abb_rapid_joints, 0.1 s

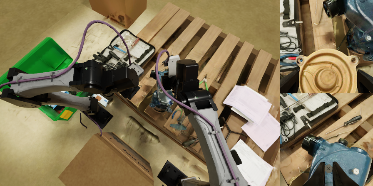R joints 47 104 98 -39 -2 -2, 341 65 258, 46 55 -70, 77 -64 0, 9. L joints -48 64 70 -70 -21 -34, 208 170 253, 55 -7 -83, -15 -99 -2, 70. Camera 56 5 768, 26 20 -95, 61 -79 0
T_ROB_R: MoveAbsJ [47.1,104.1,98.5,-38.8,-2.2,-2.2], vmax, fine, tool0;
T_ROB_R: g_MoveTo 9.1;
T_ROB_L: MoveAbsJ [-47.9,63.9,70.3,-69.8,-20.9,-33.7], vmax, fine, tool0;
T_ROB_L: g_MoveTo 70.3;

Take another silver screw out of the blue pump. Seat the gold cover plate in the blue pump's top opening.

T_ROB_R: MoveAbsJ [47.0,105.9,97.1,-37.4,-1.8,-2.0], vmax, fine, tool0;
T_ROB_R: g_MoveTo 0.0;
T_ROB_L: MoveAbsJ [-47.8,63.9,70.2,-69.0,-20.9,-33.7], vmax, fine, tool0;
T_ROB_L: g_MoveTo 60.1;
